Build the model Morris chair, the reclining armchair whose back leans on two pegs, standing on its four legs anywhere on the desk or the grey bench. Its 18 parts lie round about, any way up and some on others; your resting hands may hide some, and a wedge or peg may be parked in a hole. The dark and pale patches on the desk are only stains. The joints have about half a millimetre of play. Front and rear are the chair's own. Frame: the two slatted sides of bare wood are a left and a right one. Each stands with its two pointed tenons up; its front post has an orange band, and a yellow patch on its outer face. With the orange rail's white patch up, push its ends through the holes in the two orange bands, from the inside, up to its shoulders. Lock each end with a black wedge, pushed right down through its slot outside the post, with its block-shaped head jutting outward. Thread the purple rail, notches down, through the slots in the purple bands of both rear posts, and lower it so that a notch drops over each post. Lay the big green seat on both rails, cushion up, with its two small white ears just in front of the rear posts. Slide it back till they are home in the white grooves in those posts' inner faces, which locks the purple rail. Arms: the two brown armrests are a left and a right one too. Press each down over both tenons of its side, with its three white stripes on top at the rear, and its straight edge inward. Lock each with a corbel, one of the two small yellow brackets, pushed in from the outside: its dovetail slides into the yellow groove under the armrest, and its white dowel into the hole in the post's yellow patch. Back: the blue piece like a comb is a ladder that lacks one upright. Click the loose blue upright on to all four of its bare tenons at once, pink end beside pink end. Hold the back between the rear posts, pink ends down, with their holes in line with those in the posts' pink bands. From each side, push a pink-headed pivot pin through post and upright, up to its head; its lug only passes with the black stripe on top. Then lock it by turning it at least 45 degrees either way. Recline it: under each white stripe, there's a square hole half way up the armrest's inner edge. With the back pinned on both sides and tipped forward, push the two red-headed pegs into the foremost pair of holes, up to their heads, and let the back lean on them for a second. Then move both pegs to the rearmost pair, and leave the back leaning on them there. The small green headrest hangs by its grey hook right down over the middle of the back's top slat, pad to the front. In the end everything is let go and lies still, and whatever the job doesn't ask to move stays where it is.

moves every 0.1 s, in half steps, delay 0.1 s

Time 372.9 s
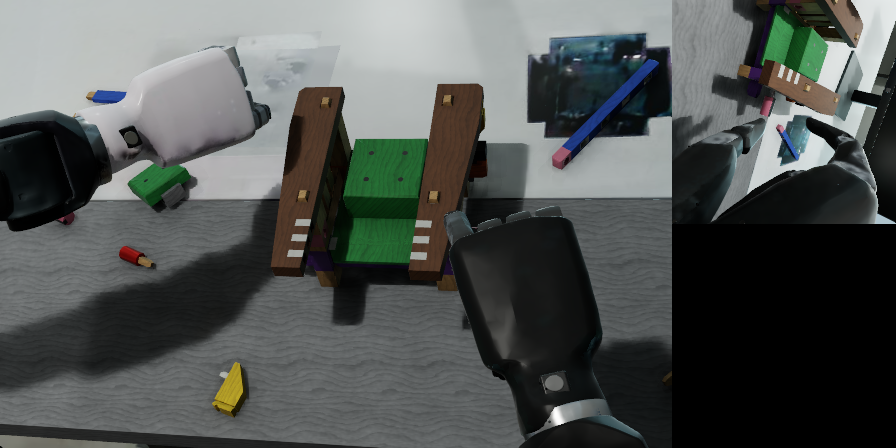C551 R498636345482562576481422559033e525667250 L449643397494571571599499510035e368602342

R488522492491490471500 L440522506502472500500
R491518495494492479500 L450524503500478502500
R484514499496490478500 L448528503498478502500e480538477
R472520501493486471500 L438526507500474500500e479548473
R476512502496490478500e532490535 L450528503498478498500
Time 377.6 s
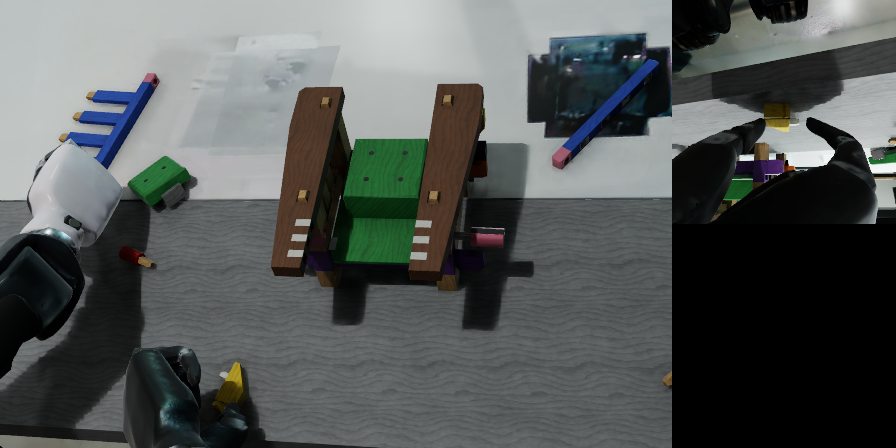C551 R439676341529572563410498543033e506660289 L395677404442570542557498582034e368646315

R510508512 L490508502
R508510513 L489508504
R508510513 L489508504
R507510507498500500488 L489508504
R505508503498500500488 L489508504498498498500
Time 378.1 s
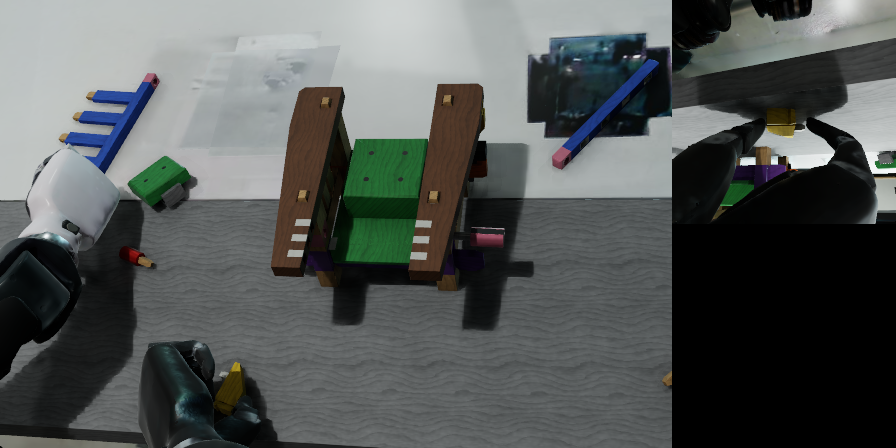C551 R441678343530572563410499544033e508660289 L393679404442570542557499582034e368646314

R504504501500500500471 L494506503498500498467
R502504502500500500475 L498504502500500500467e505508495
R502502502500500500483 L500500500500500500490e507508495
R502502502500500500483 L500502498500498498490
R502502502500500500483 L500502500500500500490
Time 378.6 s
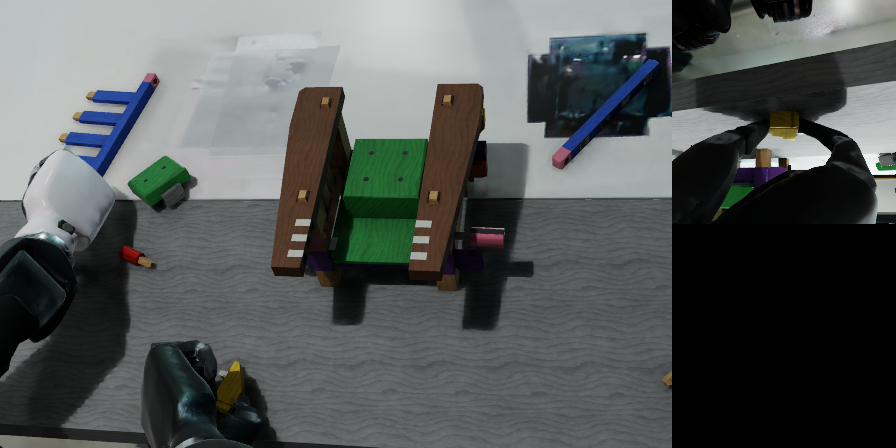C551 R441679344529572563410498544021e509660289 L391680405441570541557499582014e368647314

hold
hold
hold
R506476501497498505490 L502474500499502494490
R513450502496496511490 L504450499500506486490
R517436503498494523490 L506448497500510476490
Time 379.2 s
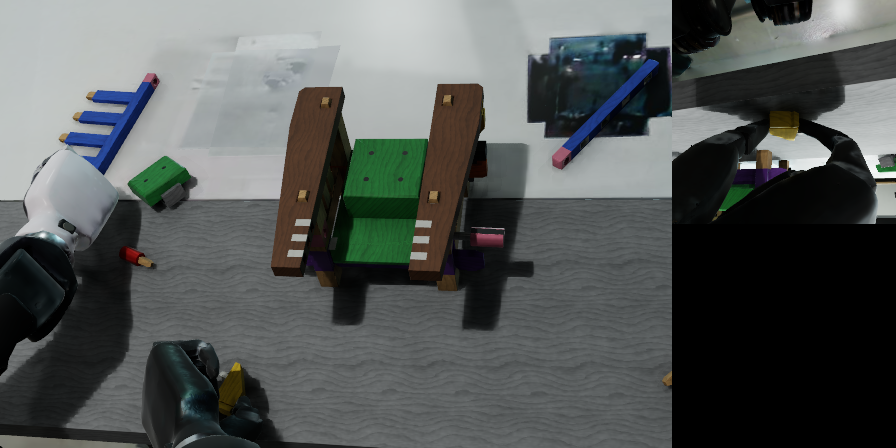C551 R442677343527574562410497543021e510660290 L393678404445572542558498581014e368646313

R520440501495490529490 L503460495497512472490
R528444499493490532490e567486515 L509468492495512470490
R535440502494492534490e571482514 L509470490495510468490
R539438501496494533490 L509468492494510466490
R540440499496494533490 L507470493494508466490
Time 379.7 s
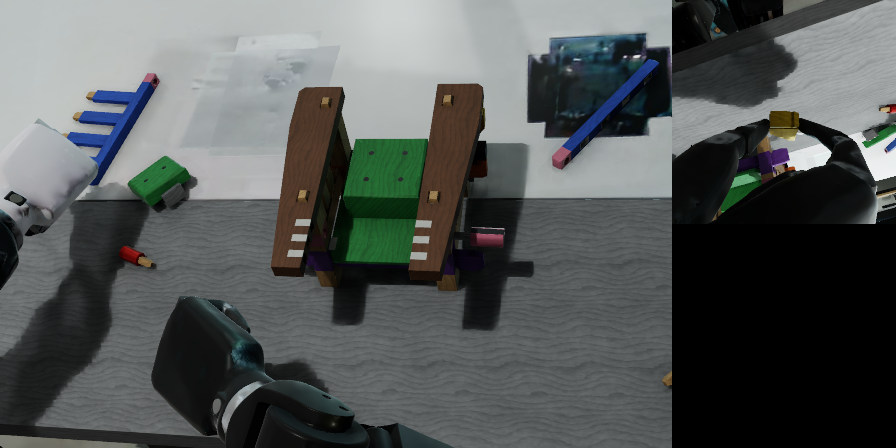C551 R446663342501583556410476537021e523657292 L398669403471586543564484575014e361643312

R540442497494494536490 L507472491492506467490
R543442501494498536490 L509476490492504467490
R543444501496500533490 L509480492490502467490
R543446501496502533490 L507484493488500466490e485488496
R541450501494502534490 L509486494490500465490e487490498
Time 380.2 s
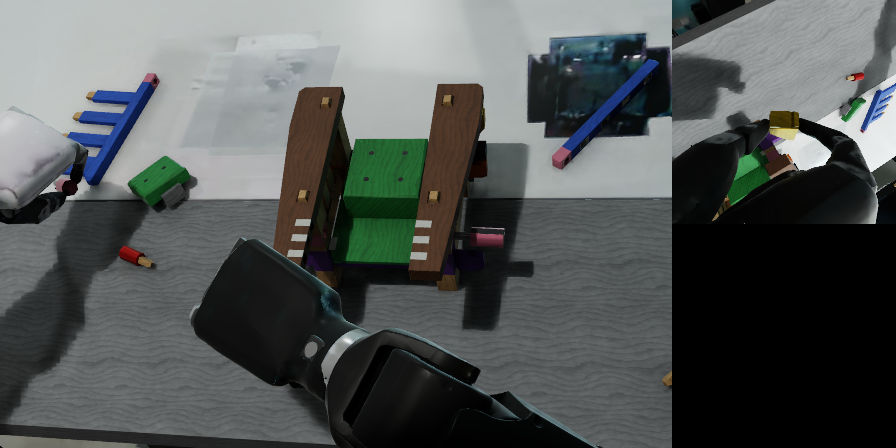C551 R455648342472581551421450535021e537655290 L402664400501593536561471574014e357641310

R541452501492504534490 L511488496490498465490
R539456503492506534490 L511492494488496466490
R537458504492506534490 L511494492486496466490
R536466506492508534490 L511498492486494466490
R536470510492508534490 L511500494486494466491
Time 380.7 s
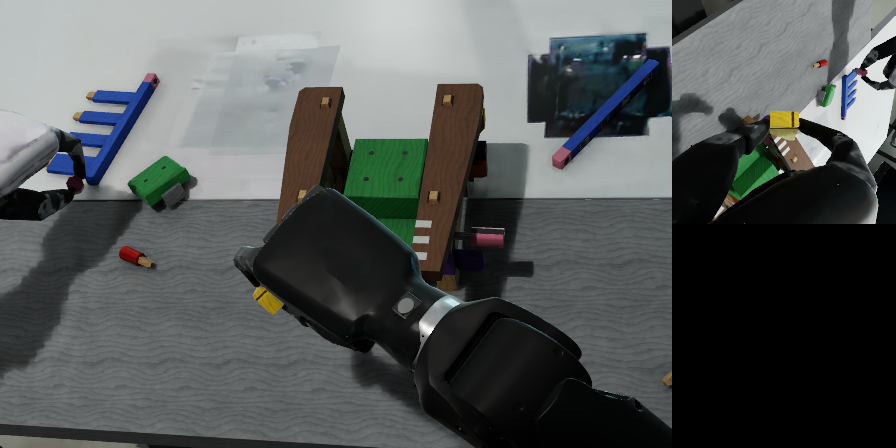C551 R464635343449572546440431541021e545654283 L405661398529592526549462579014e356641309

R534474508490508534490 L513500492486492466491
R534476510490510534490 L513498492486492466491e505508493
R528476509490508536490 L513498492484492466491e505508493
R526476508490508536490 L511498494484492468491
R526478510490508536490 L513498494486492466491
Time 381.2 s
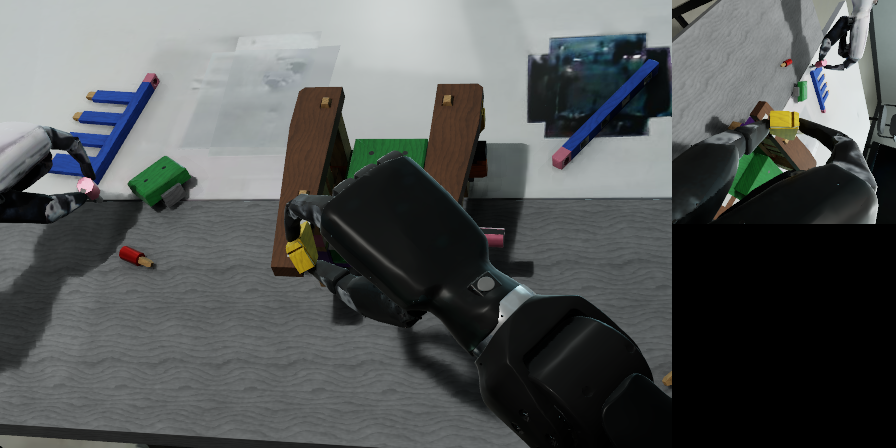C551 R472627345431557545467420550021e546656276 L409660396554582518532460586014e358644307

R524480510490508536490 L513500492484490466491
R522482512490508536490e465524472 L513500492484490466491
R522482512490508536490e459524473 L515498491484490466491
R520482511490508538490 L517498491484490468491
R520484511490508538490 L516496489485492470491
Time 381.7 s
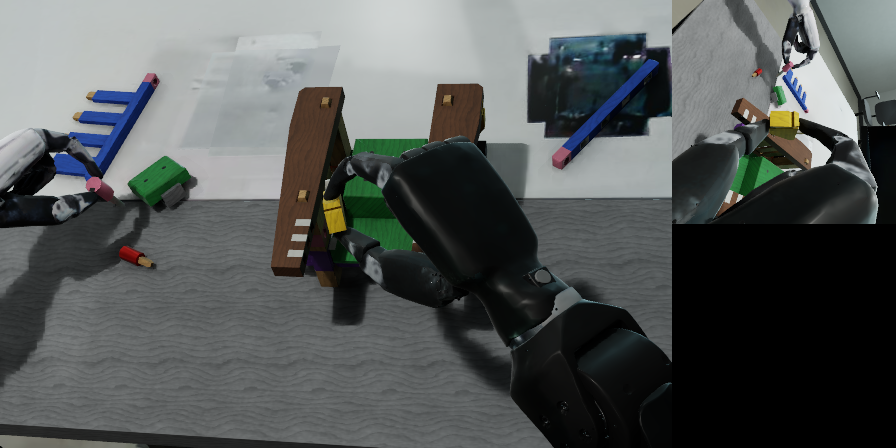C551 R479622349420538546496419558021e541660269 L413659395574565514514464592014e363649304

R520486513490508536490 L516496489484492468491
R520486513492508536490 L515496491484490468491
R521486515492508538490 L515498491482490469491
R521488515492508538490 L516498489482490469491
R521488517492508538490 L516496489480490469491
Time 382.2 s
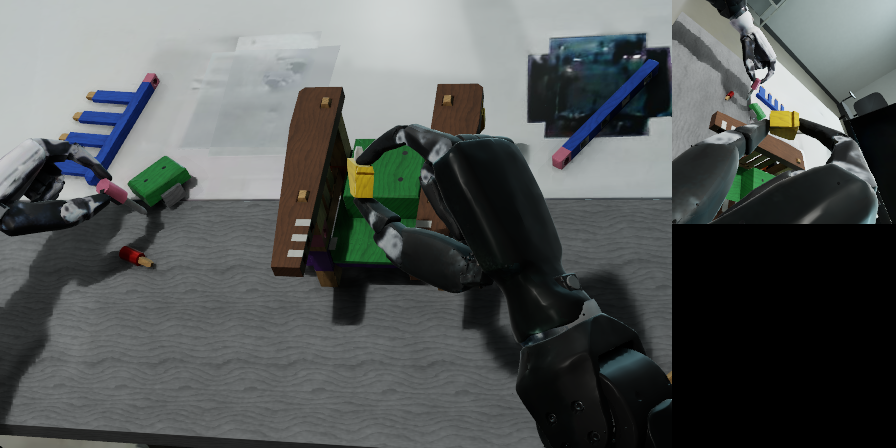C551 R485618352415515550524426563021e533664266 L416658393588545514497476597014e368654301

R521488517492508538490 L518496489480490469491
R521488519492508538490 L519494491480490469491
R521488519492508538490e437512497 L519496491480490469491
R521488519493508540490e433510499 L519494491480490469491
R521488519493508542490 L519494491478490469491
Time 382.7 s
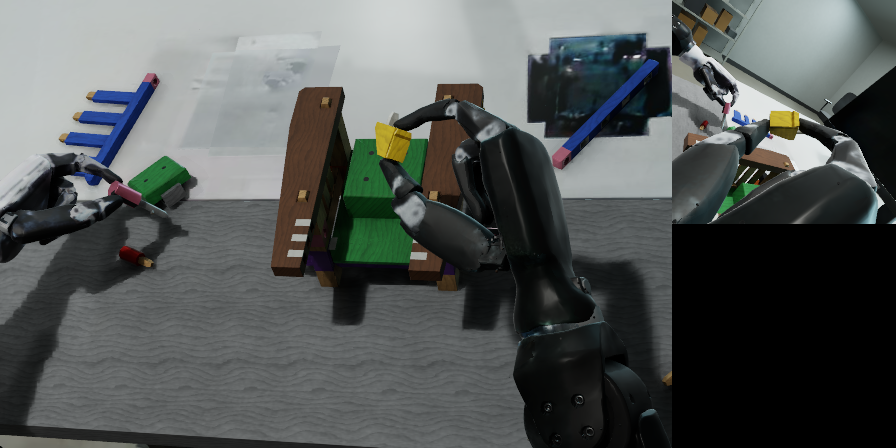C551 R491616357417492555549442565021e522666265 L420657391596524517483496599014e373657299

R522486521495508539490 L519492491479490471491e370414520
R522484523494506538490 L515494493474488476491e351398532
R522484525494506538490 L498518486466492492491
R522484525496508537490 L500510490474494490491
R520484525496506537490 L515492491476494480491
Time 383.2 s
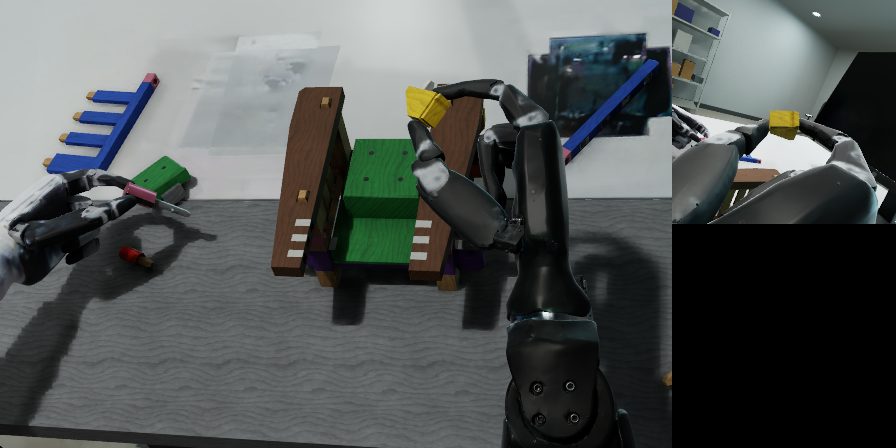C551 R498615363427471562568466564021e510667266 L424656389597502524476522595014e358647301

R520484523496504535490 L521492490476494478491e483476517
R518484519499504529490 L515490493476492480491
R513486516500504522490e495496517 L511486496476492480491
R511488514499504518490e509498515 L519488493474494480491e491480520
R504490511498500513490 L523490492472494480491
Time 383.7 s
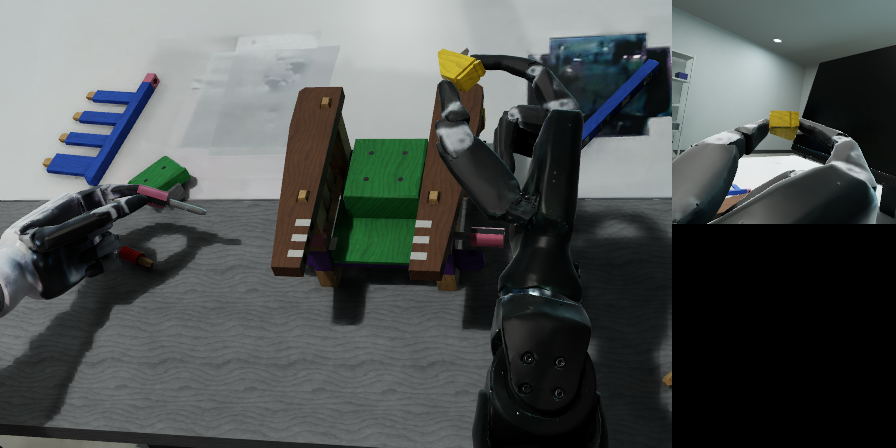C551 R504613368440456567578487561021e503666270 L427655387594489533476549584014e356643304

R501492506501500506490 L523488492473496482491
R498492500 L521490492473496482491
R498494498e527502502 L521492494473496482491
R500492498e533502502 L519496495471496485491
R498492498 L517498495469496487491e493470532
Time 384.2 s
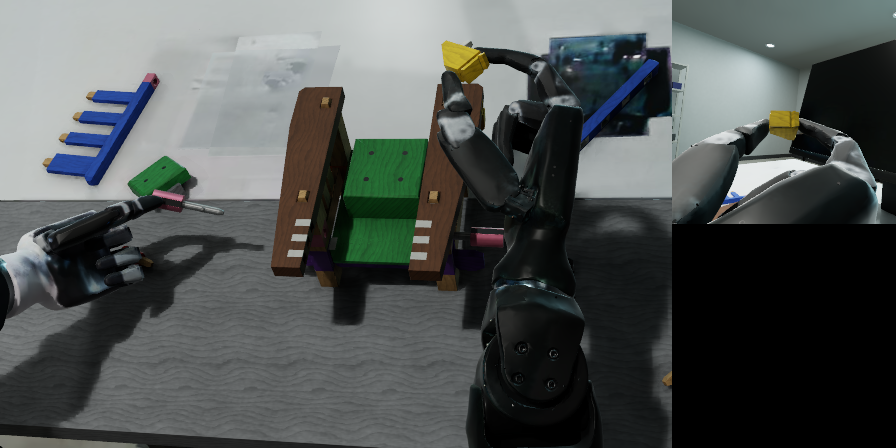C551 R505613369443454568579491561021e505666271 L432655385589484543482573566014e356641308

R500492498 L517498495470496489491e490464534
R498494498 L514498498470496491491
Re527500502 L518498497470496489491
Re531500501 L518504497470496489491
L514510498468496491491e498464535
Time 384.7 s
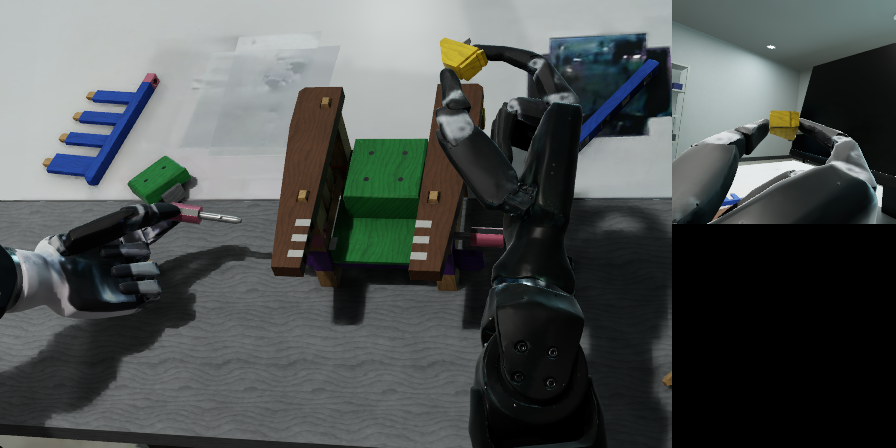C551 R505612369443454567579491561021e509666272 L436657382586489550488591540014e356636314

L518512497466496492491e497456541
L516510499469498495491
L515502504472496493491
Re522500500 L515498506474496492491
Re523500502 L522500500479498494491e506468534
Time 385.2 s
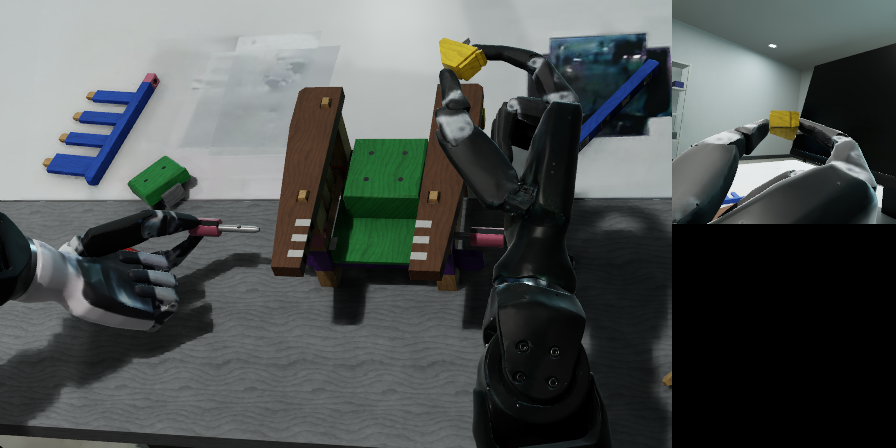C551 R505612369442454567579490561021e511666272 L439661380583499556495599510014e357631320

L524500500487498496491e504462534
L520496499492500499491
L513494502
L513494502
L514496500e501472520
